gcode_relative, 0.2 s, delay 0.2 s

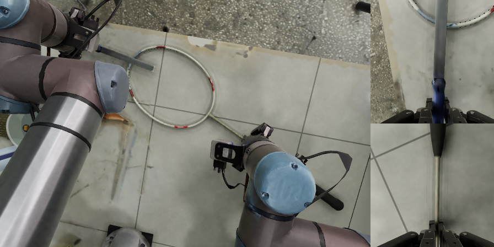R 400 -74 19, 1 1 -100, -91 41 0, 7. L 578 394 32, 1 11 -99, -99 15 1, 19. Camera 500 55 642, -13 6 -99, 18 -98 -9

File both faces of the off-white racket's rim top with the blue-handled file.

T1 G91 G1 X0.0 Y0.0 Z0.0 A0.0 B0.0 C0.0 S0.1
T2 G91 G1 X1.8 Y11.6 Z-2.4 A0.5 B-0.4 C-0.3 S0.3
